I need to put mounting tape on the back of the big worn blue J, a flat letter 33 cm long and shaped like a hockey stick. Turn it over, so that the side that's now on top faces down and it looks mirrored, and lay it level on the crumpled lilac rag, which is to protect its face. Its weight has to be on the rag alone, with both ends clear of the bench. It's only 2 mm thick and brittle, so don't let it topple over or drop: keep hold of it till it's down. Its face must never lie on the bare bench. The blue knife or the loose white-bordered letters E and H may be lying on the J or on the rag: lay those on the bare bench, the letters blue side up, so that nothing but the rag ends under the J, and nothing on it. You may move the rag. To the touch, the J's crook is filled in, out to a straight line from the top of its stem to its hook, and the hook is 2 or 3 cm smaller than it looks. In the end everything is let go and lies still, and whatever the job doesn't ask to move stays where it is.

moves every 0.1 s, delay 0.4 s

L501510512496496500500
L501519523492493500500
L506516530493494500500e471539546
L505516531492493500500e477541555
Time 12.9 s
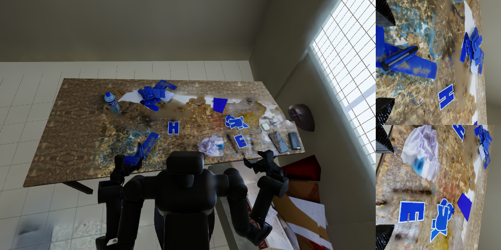C560 R612804368466560573591502541105e585780255 L420805364520558579597498476105e428766238

L504521530490492500500
L503514527493494500500
L505514525493492499500
L503520523489489499500e488518559
L504521523487489499500e481509557
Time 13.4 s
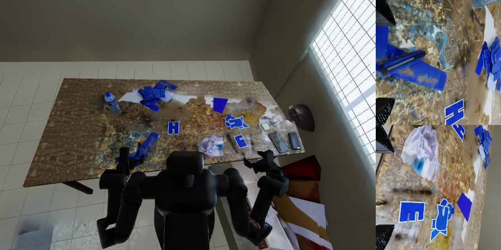C560 R612804368466560573591502541105e585780255 L420816374510571570599496491105e420779254

L499524519485487500500e485506555
L499518513488490499500e486502539
L500518512487490499500e482497533
L500518511489491499500
L503517508491494500500
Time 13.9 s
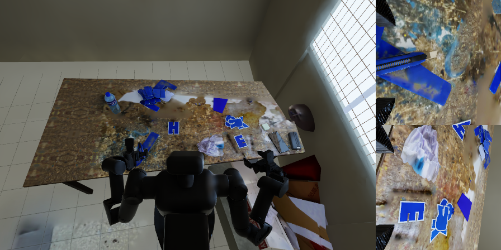C560 R612804368466560573591502541105e585780255 L422825384499582558600495508105e417791280

L503509504495497500500e481490508
L502506504496497500500e477487506
L500508502495497501500
L502509502495497500500
L501506503497497499500e486490508
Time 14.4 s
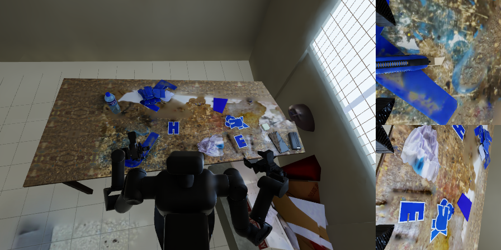C560 R612804368466560573591502541105e585780255 L422832389493590543597496522105e411789293

L500505503497497499500e481487507
L499505502496498501500
L501506502496498501500
L501504503498498500500e489491508
L501502502e488490503
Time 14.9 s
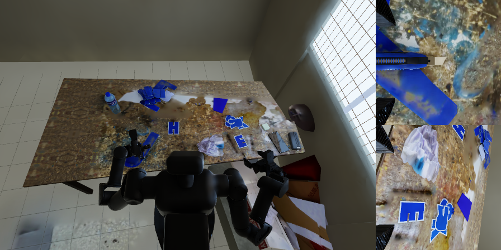C560 R612804368466560573591502541105e585780255 L422835390491593536596498528105e404785296

hold
hold
hold
hold
L500503500500501500477
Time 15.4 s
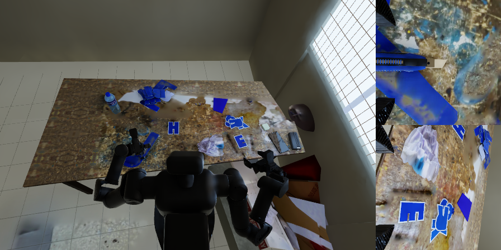C560 R612804368466560573591502541105e585780255 L422837391490594533595500531105e400782299

L500506499500501500477
L498509498499502500460
L499509498499502500466e488490500
L498506499500501501460e487488501
L498503499500500501460
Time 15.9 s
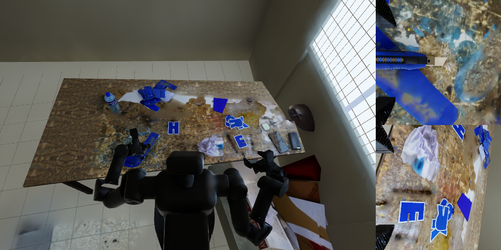C560 R612804368466560573591502541105e585780255 L422838391490594533595499530093e399781299

L500503498499500500460
L499501499499500500466
L499501499500500500478
L499501499500500501480
L499498499500500501480
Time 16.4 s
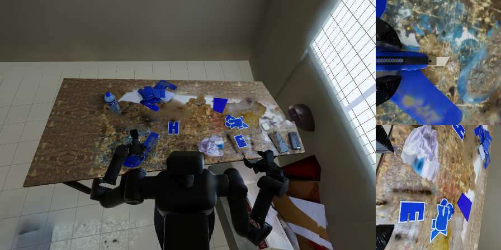C560 R612804368466560573591502541105e585780255 L422840391491594533596499528031e396779299

L500495500500500500480
L501483501e487487504
L499473501e481480506
L498481502
L500494501
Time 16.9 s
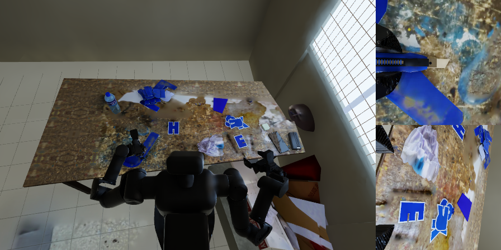C560 R612804368466560573591502541105e585780255 L422840390491594532596500528030e396778299

hold
hold
hold
L495500507500508500490
L489500514500515500490
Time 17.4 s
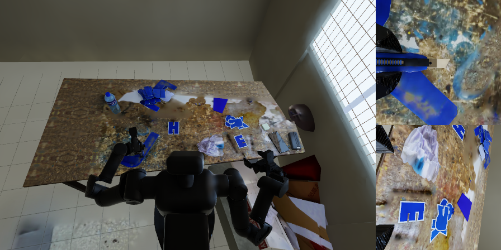C560 R612804368466560573591502541105e585780255 L422833391491594533596499528030e391773301

L481500518500517502490
L483500518500518501490
L484500518500518501490
L483499518500517501490
L485499518500517500490e489476517
L484499518501517500490e486470515
L482500517501518502490
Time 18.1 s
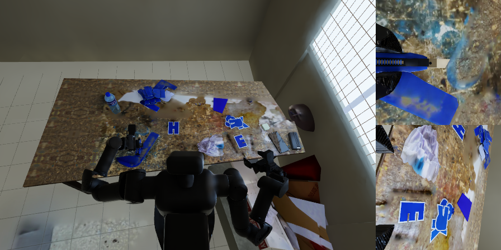C560 R612804368466560573591502541105e585780255 L416834398502594534600499497030e386766309

L485501515500518501490
L487500516500518501490
L485500516500517501490
L485501516500518501490
L484503516500518501490
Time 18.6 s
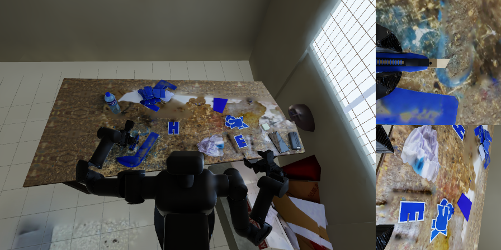C560 R612804368466560573591502541105e585780255 L409834407514594532593498465030e382755317

L487511513500515501490
L489519511500511501490
L495518504499506500490
L498512501
L499504501500500500530
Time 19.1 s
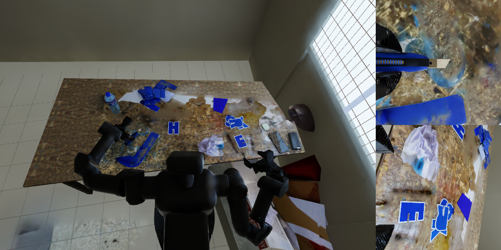C560 R612804368466560573591502541105e585780255 L402836415522594527578500437030e382750322

L500500500500500500530
L500498500500500500526
L500497500500500500511
L500481500500500500519
L500465500500500500517
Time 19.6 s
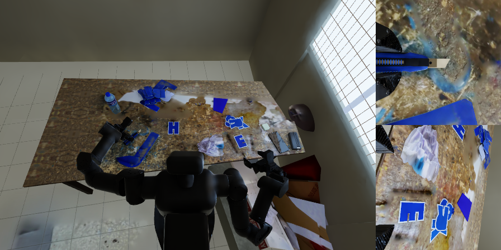C560 R612804368466560573591502541105e585780255 L400841416523594525574499433048e383750324

L499455503501500500528
L500456502501500500520
L500457502500500500529
L501457502500500500521
L500474503501500501514
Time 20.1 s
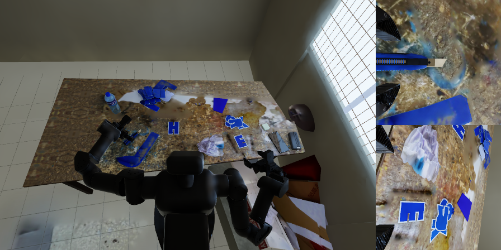C560 R612804368466560573591502541105e585780255 L400830415523594524574499433076e381747323

L499491502501500501506
hold
hold
hold
L503503500e500500501
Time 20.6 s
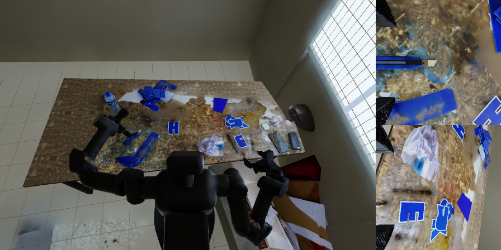C560 R612804368466560573591502541105e585780255 L400814416523594525574499433105e379741323

L512510500499500498500e502502505
L525518500497500496500e506504511
L534525500496499496500e509505517
L541530498494499497500e512505522
L544532495493499498500e515504526
L545532492492499500500e517501528
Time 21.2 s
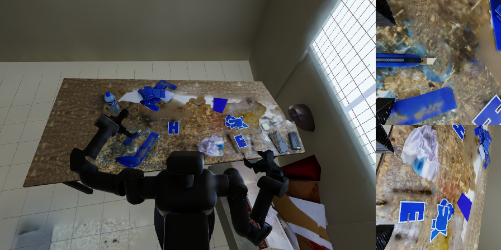C560 R612804368466560573591502541105e585780255 L404817416524594524575498434105e380741325

L540530489492499502500e518497530
L532527488492499505500e519494530
L521523487492498508500e520491529
L513517486493499511500e520488528
L503512488494499512500e519487524
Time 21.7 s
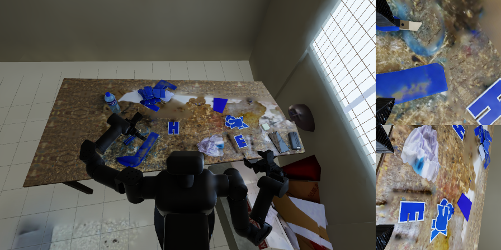C560 R612804368466560573591502541105e585780255 L427835413527596512576487437105e388742337

L496507491495499512500e517487520
L491503494496499511500e514487516
L491500496498499508500e510489511
L493499498499499505500e505493506
L496500500e503497503
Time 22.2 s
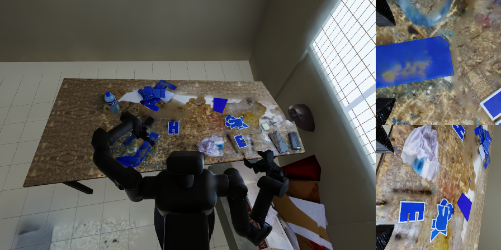C560 R612804368466560573591502541105e585780255 L433843406509600501580493440105e396738350

hold
hold
hold
hold
hold
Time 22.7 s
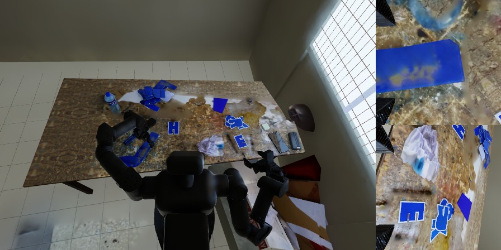C560 R612804368466560573591502541105e585780255 L430843405501600499581499441105e400735354

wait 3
L500503500
L501507500
L500511499
L499511499
L499507499
L499503499
L499501500500500501494
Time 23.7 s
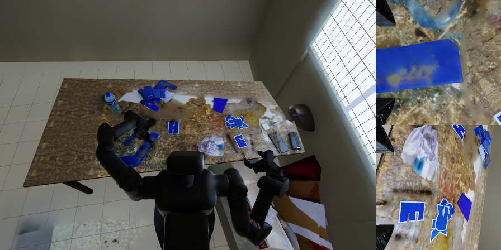C560 R612804368466560573591502541105e585780255 L431845405502600499581498441105e400735354

L499502500500500501494
L500502499500500500494
L499501498500500500488
L499500499500500500488
L500500500500500500488
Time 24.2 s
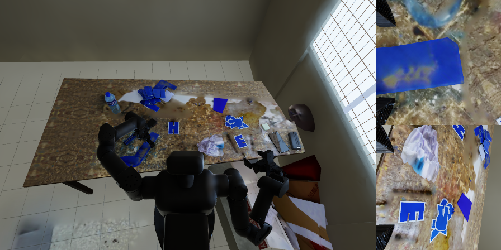C560 R612804368466560573591502541105e585780255 L431847405501600499581499441102e401736354

L500498500500500500488
L501496499500500500488
L502475499500500499488
L502455499499500499488
L500464506501500500494
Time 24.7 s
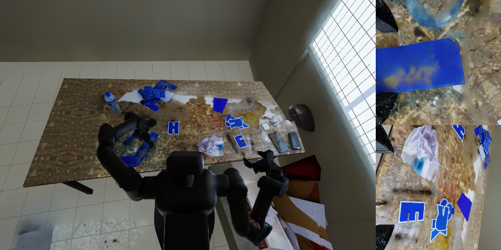C560 R612804368466560573591502541105e585780255 L430847405500600499581499442090e400735354

L501486505502501500494
L500499499500500500494
L499500500500500500504
hold
hold
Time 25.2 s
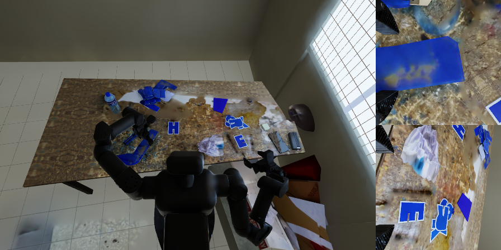C560 R612804368466560573591502541105e585780255 L431835405501600499581498441087e399731353

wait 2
L513490499497498493500
L526481497494496486500
L532476500494495484500
L534476500494495484500
L535479499495496485500
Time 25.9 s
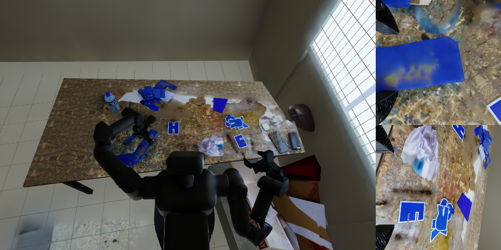C560 R612804368466560573591502541105e585780255 L433834404505600496581494442087e398730353

L534481500495496486500e504492504
L525487500496497489500e504492504
L523488500497497491500
L529487498495496489500
L528488499496497489500
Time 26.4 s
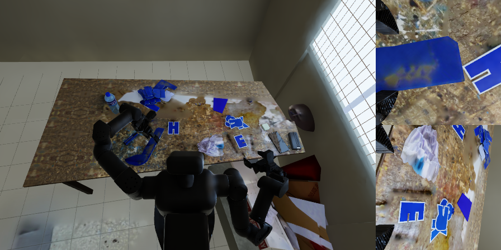C560 R612804368466560573591502541105e585780255 L449824403531594488580467450087e399729354

L528489499496497489500
L532488498495497488500
L530490499496497489500
L530490499496497489500
L533490498495497488500
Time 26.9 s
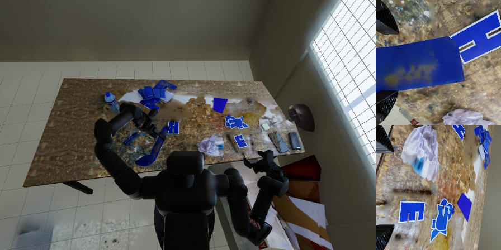C560 R612804368466560573591502541105e585780255 L464817402551584483574447458087e401728356

L531490498496497489500
L530491498495497489500
L533491498495496488500
L531492498496497489500
L529493497495497489500
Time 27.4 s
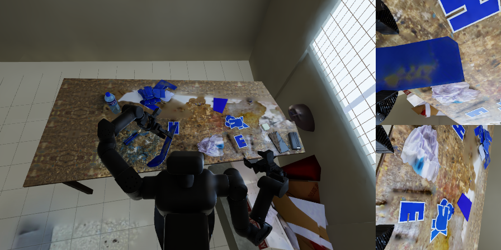C560 R612804368466560573591502541105e585780255 L480812401568571480563430466087e404732357

L534491498495497487500
L529493498496497489500
L530494498495497489500
L534492498494496487500
L528494497495497489500
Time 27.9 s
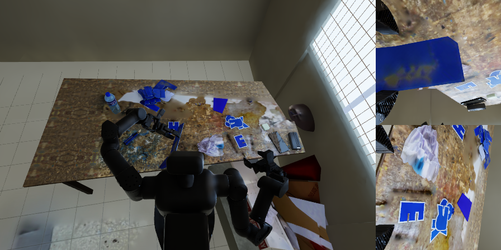C560 R612804368466560573591502541105e585780255 L494808400581555479550417475087e406736358

L526496498495497489500
L532494499495496486500
L525496497496497490500
L521498498496498491500
L522495500496497490500
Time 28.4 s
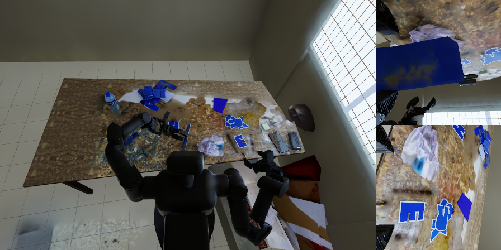C560 R612804368466560573591502541105e585780255 L509804399591536480533407485087e411743359

L522498498496497490500
L513498499497498493500
L511499500497499495500
L511498501498498494500
L510499500498498494500
